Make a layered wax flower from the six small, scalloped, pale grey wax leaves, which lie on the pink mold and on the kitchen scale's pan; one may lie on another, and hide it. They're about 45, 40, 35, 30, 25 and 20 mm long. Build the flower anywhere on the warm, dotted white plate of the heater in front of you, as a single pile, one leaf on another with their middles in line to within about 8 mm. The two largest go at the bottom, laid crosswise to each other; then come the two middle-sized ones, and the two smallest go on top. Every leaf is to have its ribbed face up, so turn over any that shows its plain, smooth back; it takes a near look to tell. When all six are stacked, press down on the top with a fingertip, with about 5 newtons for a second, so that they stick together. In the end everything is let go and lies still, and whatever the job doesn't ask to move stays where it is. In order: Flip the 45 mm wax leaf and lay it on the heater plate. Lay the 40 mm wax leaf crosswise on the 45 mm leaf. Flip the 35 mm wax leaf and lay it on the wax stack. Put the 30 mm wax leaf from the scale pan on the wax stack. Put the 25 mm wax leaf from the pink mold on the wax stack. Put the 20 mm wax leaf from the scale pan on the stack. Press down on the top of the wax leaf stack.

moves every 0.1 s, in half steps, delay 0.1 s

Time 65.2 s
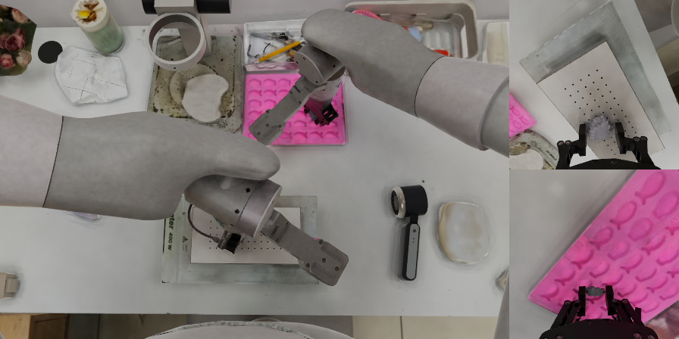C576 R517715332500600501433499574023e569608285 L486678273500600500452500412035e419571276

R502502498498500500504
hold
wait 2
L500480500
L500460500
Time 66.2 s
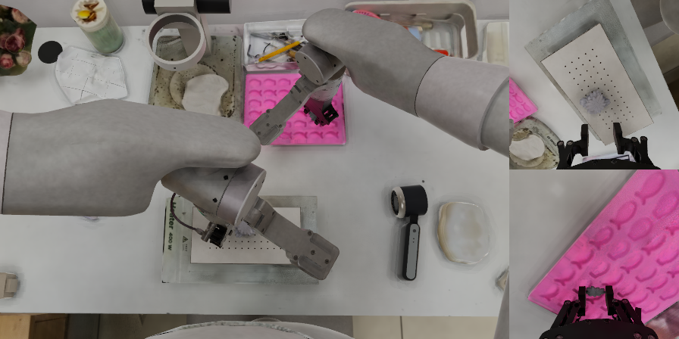C576 R517715332500600500433500574023e569608285 L481668275500600500453500412029e412564269

R502476498 L440514518e456498474
R498466502 L432522520
R495472508 L457512512
R487464491 L457514510
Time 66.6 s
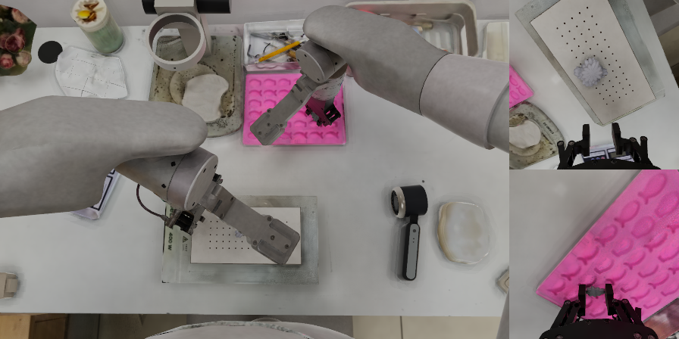C576 R518712331501600499433501574023e570606284 L470670279501600501453501412027e403563263

R481452472e510458497 L444520515
R475442469e510452497 L432524518e442536476
R485458489 L457514510e455538488
R482464476 L461516506
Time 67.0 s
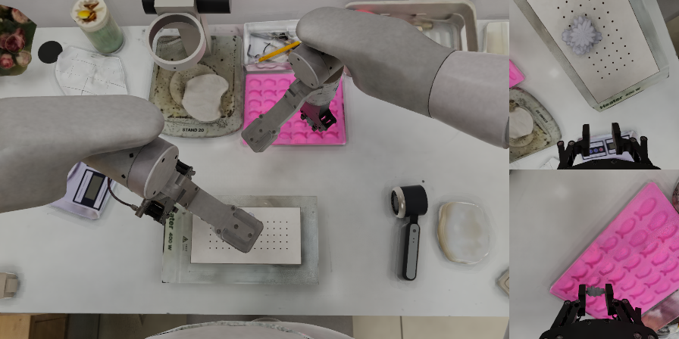C576 R515705326501600499433501574023e572600284 L459673283500600501453501412027e395567259

R472460459 L446520517
R465452450 L434524520e447546471
R477466472 L459514512e456548482
R477466472502496500500 L463518507
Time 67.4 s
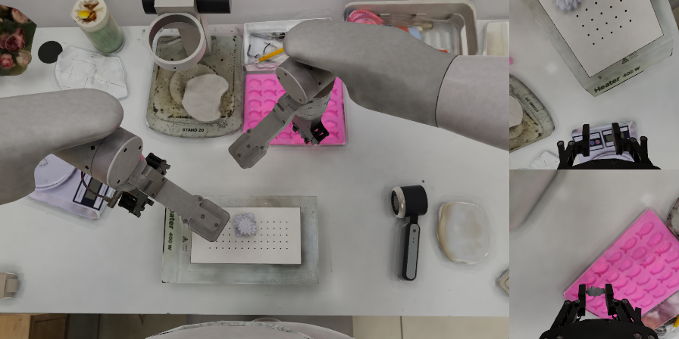C576 R511699317501600499433501574023e573596283 L449677286500600501452501412027e387573254

R472460459 L446520517
R463452450 L432524520e457548464
R475466469e494468495 L457514512e466548475
R477466470e492466495 L463518507
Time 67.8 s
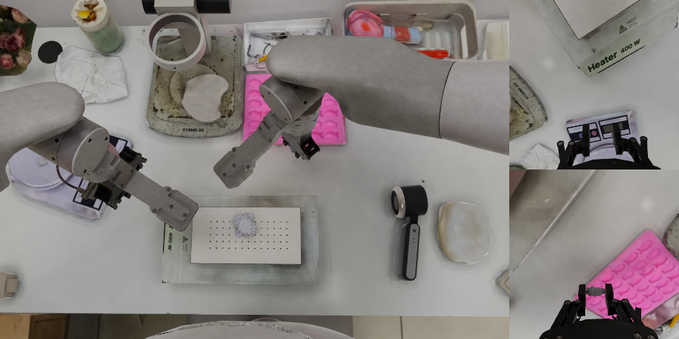C576 R506693309501600499432501574023e573592282 L438680290500600501453501412027e380580249

R474460461 L448520517
R465454450 L434526520
R473468469 L457516512e478540478
R475468469 L457514510e478544476
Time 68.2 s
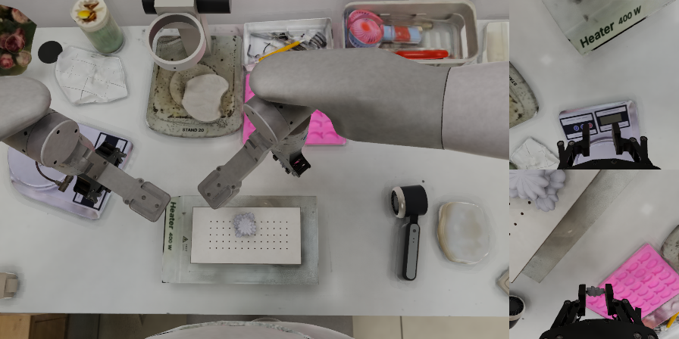C576 R502686300501600500432501574023e572587282 L428684293501600501452501412027e376585244

R470460457 L448522515
R463454446502494502500 L434526520
R475470467 L457516510
R477470468e484470496 L457516510e491524485
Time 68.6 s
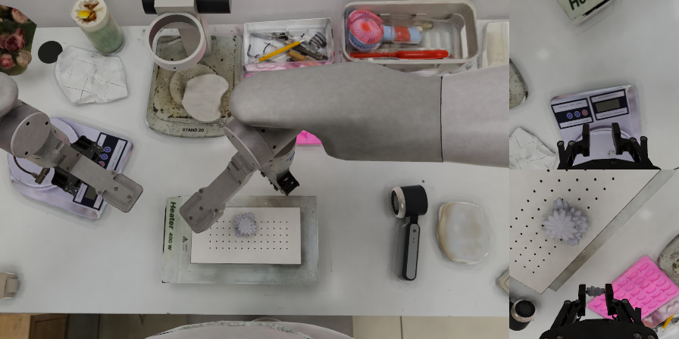C576 R497680292501600500432501573023e570583282 L418688296501600501453501412027e372591240

R470462455e478466496 L444522517e489528485
R465454450 L434528518
R475468469 L459516510
R479472472 L457516512
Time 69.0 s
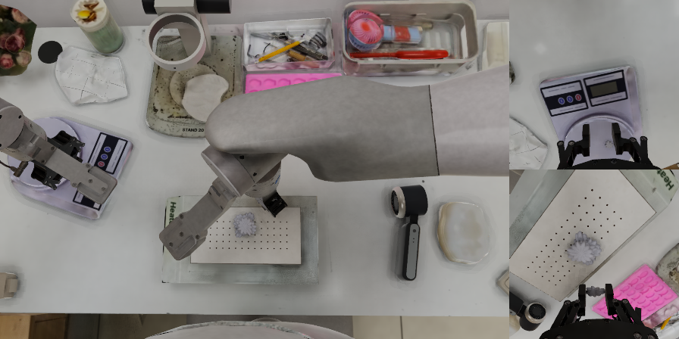C576 R492674283501600500432501573023e567579281 L408692300501600501453501412027e371595237

R476468461 L444522517
R470464453 L432526518
R479474470 L457516510e498516498
R485492485e482478494 L463516508e498516500
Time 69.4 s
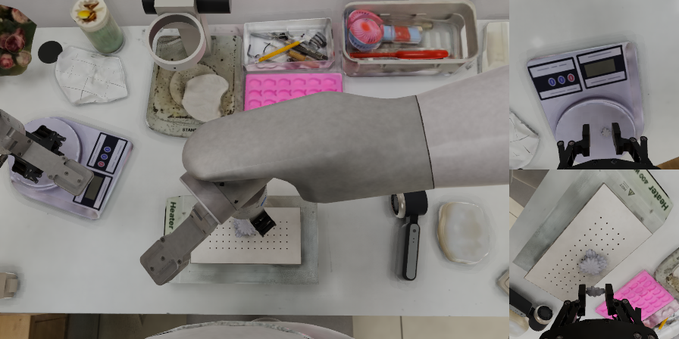C576 R488669276501600500432501573023e564577281 L398695303501600501453501412027e371596237

R491502491e484480494 L465518511
R494504495 L461516510
R494504495 L471512509
R495504493 L475512506
